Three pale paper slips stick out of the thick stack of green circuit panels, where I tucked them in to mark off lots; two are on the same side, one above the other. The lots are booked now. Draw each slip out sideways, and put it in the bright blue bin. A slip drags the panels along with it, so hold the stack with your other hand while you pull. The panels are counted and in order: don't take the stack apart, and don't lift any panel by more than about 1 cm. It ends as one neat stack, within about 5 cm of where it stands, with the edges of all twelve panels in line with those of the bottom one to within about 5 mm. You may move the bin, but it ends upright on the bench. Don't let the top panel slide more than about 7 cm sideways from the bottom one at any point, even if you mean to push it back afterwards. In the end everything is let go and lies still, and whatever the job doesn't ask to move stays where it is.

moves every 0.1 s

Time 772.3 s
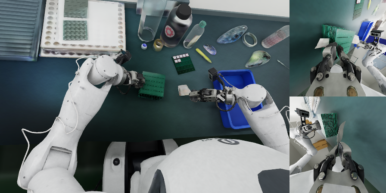C572 R583659300420557517555582486001e657618215 L529661314572567516566426513000e455617230

L496511495
L496511495
L495511495
L495511495
L496511495
L496511495
R502497500500502500500 L495511495
R505493500500504500500 L495511495
R512485499499508499500 L496511495
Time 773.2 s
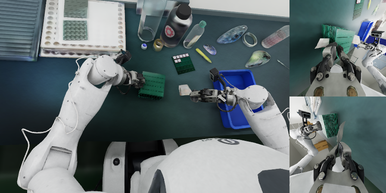C572 R584657300420557521554582484001e658617212 L529661314572567516566426513000e455617230

R519478498499511498500 L496511495
R529472497499516498500 L495511495
R537469497498520497500 L495511495
R549474499497524497500 L496511495
R557478501498526497500 L496511495
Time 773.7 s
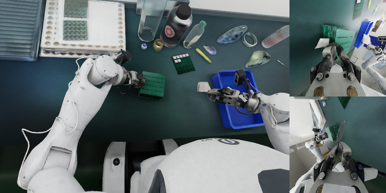C572 R602644300434561544549579463001e659612197 L529661313572567516566426513000e455617230

R564488503497527497500 L495511495
R566494504497526497500 L495511496
R567498506497526497500e478507481 L496511496
R567499506498526497500e478510488 L496511495
R563510506499524497500 L495511495
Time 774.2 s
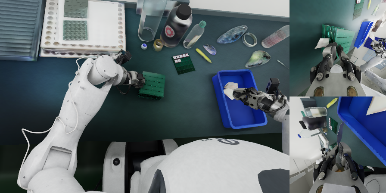C572 R634642303463566565531575441001e651613186 L530661313572567516566426513000e455617230

R561523506498522498500 L495511496
R542538503498514499500 L495511496
R525546503499507500500 L495511495
R510545500 L495511496
R506538500 L495511496
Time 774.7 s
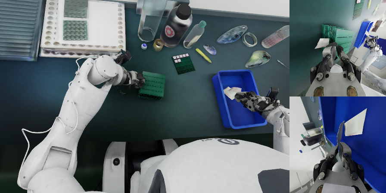C572 R650660305476568569522573435001e646617185 L530661313572567516566426513000e455617230

R503524501 L495511496
R502516500 L495511496
R501507500500500500538 L495511496
R500503498500500500538 L495511496
R500500499500500500529 L495511496
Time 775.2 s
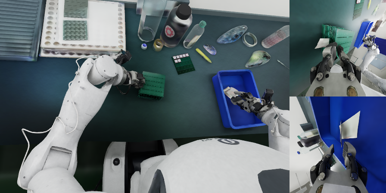C572 R651665305475568569521573435028e645617186 L530661313572567516566426513000e455617230

R500501499500500500510 L495511496
L495511496
L495511496
L495511496
L495511496
L495511496
L495511496
R497500500 L495511496
R493500499 L495511496
R485500499 L495511496
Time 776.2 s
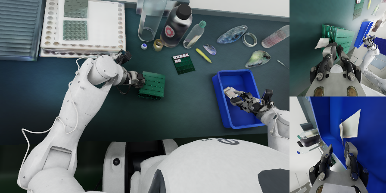C572 R649665305476568569521573435038e644618185 L530661313572567516566426513000e455617230

R479501498 L495511496
R469500498 L495511496
R463500497 L495511496
R455499497 L495511496
R451500496 L495511496
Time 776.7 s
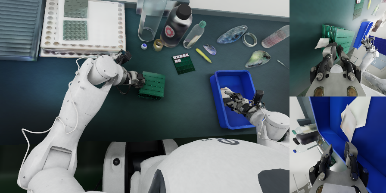C572 R637666304477568569522573435038e638619182 L530661313572567516566426513000e455617230

R448500496 L495511496
R449499496 L495511496
R452499496e474504494 L495511496
R454499496e474504495 L495511496
R463499497 L495511496
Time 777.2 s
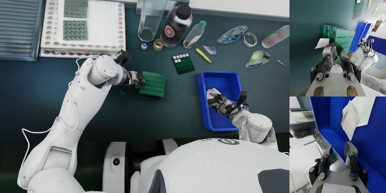C572 R613666301477568569522573435038e626621179 L530661313572567516566426513000e455617230

R469499498 L495511496
R479500498 L495511496
R484499499 L495511496
R492499499 L495511496
R495499499 L495511496
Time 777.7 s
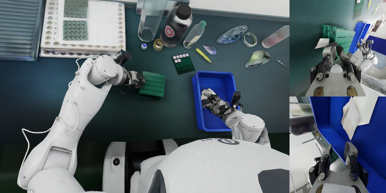C572 R606666301476568569522573435038e623621178 L530661313572567516566426513000e455617230

R497500500 L495511496
R497500500 L495511496
R497500500 L495511496
R497500500 L495511496
R497500500 L495511496
L495511496
L495511496
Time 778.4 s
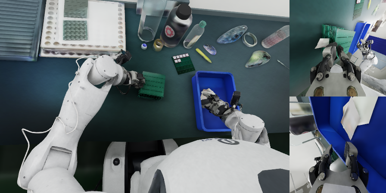C572 R605666301476568569522573435038e623620177 L530661313572567516566426513000e455617230

L495511496
L495511496
R502497497 L498503497
R505494493 L501494499
R513486485 L500489499
R519481480500499499500 L498485499
R512465489500490498500 L489485501501501496538
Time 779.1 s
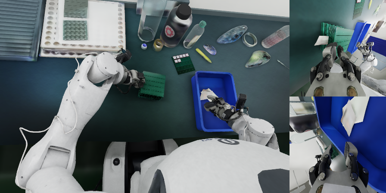C572 R608661296474568569521574436038e624617173 L529659313570570515568428515000e454616231

R502453500499481497500 L482486504501502493538
R478460515501475496462 L471494508501503490530
R458475523502473496462 L466499510501504487511e487490503
R441489523501471498475 L461503512501503485500e489489508
R437495524501472498494e522516575 L459504513501504484500
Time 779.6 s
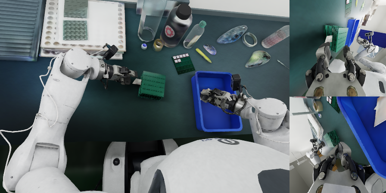C572 R589647300447570548550571451000e647620197 L515654316586550510549413507038e450613233

R435501523501472498500e510514579 L470511510501504484500
R434502524501472498500 L481516509501503484500
R440508521501474498500 L494521504500503486500e513496527
R444512519501475498500 L500522503500502489500e514494529
R455515514500480498500 L502522500500503493500
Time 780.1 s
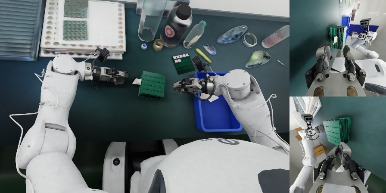C572 R560651307433571521567570477000e646624231 L508661318596528506528404502038e455611243

R464513511501484498500 L505518500500502493500
R478510508501490499500e482501522 L503512501500501495500
R486506506500494500500e486502513 L500511499
R495503504 L499506498
R499500503 Le501496506
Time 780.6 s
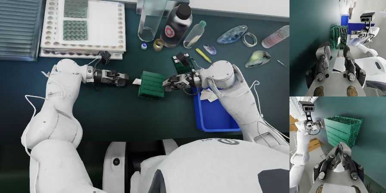C572 R548655309431572509571570489000e639624242 L510667318598521504521402501038e459608252

R501500502 Le501496505
R501500502 Le502497505
R502500502 Le503499504
R501500502 Le503499504
R501500502 Le503499504
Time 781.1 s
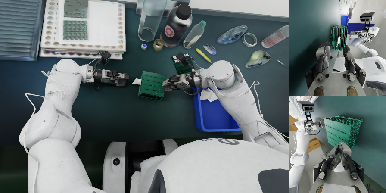C572 R548655309431572509571570489000e638624242 L510667318598521504521402501038e458607253

Le503499504
Le503499504
Le503499504
Le503499504
R502506501 L506502499e503500502
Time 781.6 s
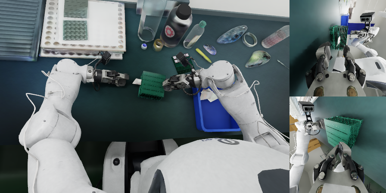C572 R548656310431572509571570489000e638624242 L510667318598521504521402501038e458607253

R503513502 L513503498e502502500
R503515500 L516504496
R501512498 L516505495
R501511497 L518505495
R503513497 L522504494
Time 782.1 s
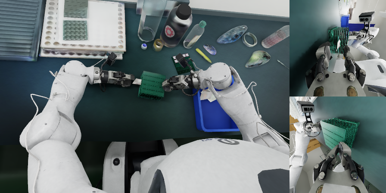C572 R549660311430571510570571490000e638625241 L518668318598521505521402500038e458608251

R505515496 L519504494
R506517495 L515503494
R506516495498501498500 L507501497499501499462e499497503
R506516495498501497500 L501500498499501499462e497495504
R506515495497501497500 L497502499500501501474
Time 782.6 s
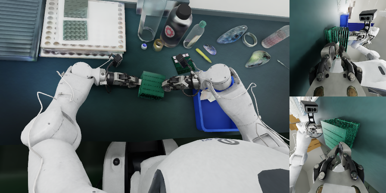C572 R549660311429569510569572492000e638625240 L523668316598519503519402501010e458608251

R506515495497501497500 L498501499500500501491
R506515495497501497500 L498501499499499501491
R506515495497501497500 L498502500499500501491
R506515495497501497500 L498502499
R506515495497501497500 L498501500
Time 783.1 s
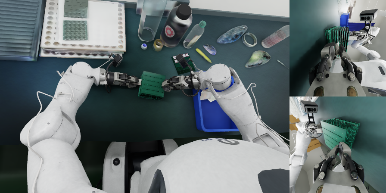C572 R549660311429569510569572491000e638625240 L523668316598520503520402501010e458608251

R506515495498501497500 L498501500
R506515495498501497500 L498501500
R506515495497501497500 L498501500
R506514495497501497500 L498501500
R506514495497501497500 L498501500
R506515495497501497500 L494501501
R506515495497501497500 L490500501
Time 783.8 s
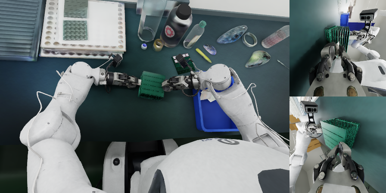C572 R549660311428569510569572492000e638625240 L522668316598520503520402501010e458608252

R506515495497501497500 L483500503
R506515495497501497500 L477499505
R507515495497501497500 L471499507
R507515495497501497500 L471498507
R506515495497501497500 L471495508500497501491
